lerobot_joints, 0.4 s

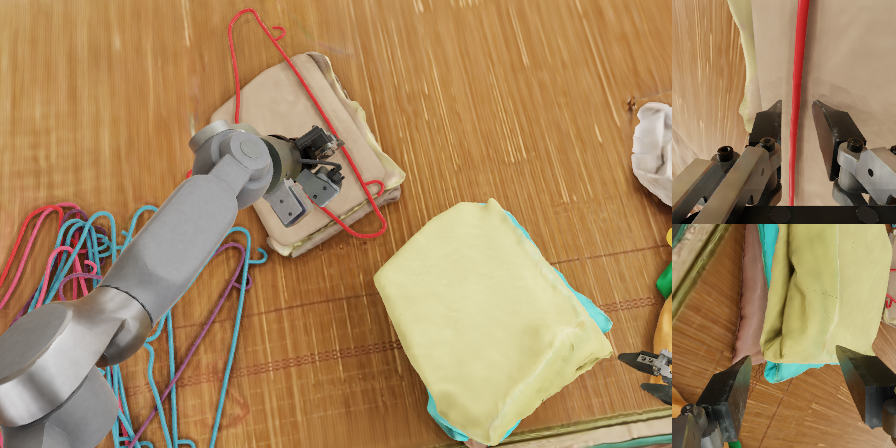R joints -98 -21 -15 112 -28 -3 32, 231 -360 181, 44 44 -78, 56 55 62, 59. L joints 12 -82 44 -40 59 -24 16, 651 -45 54, 41 -50 -76, -27 73 -62, 21. Camera 118 33 1158, 35 -5 -94, -14 -99 0
{"right_j1.pos": -98.2, "right_j2.pos": -20.6, "right_j3.pos": -14.7, "right_j4.pos": 112.4, "right_j5.pos": -28.4, "right_j6.pos": -3.0, "right_j7.pos": 32.1, "right_grip.pos": 67, "left_j1.pos": 12.0, "left_j2.pos": -81.7, "left_j3.pos": 43.7, "left_j4.pos": -39.6, "left_j5.pos": 59.1, "left_j6.pos": -24.1, "left_j7.pos": 16.4, "left_grip.pos": 24}

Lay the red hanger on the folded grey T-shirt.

{"right_j1.pos": -98.2, "right_j2.pos": -20.6, "right_j3.pos": -14.7, "right_j4.pos": 112.4, "right_j5.pos": -28.4, "right_j6.pos": -3.0, "right_j7.pos": 32.1, "right_grip.pos": 68, "left_j1.pos": 13.8, "left_j2.pos": -66.3, "left_j3.pos": 40.1, "left_j4.pos": -65.9, "left_j5.pos": 53.5, "left_j6.pos": -21.3, "left_j7.pos": 28.8, "left_grip.pos": 25}
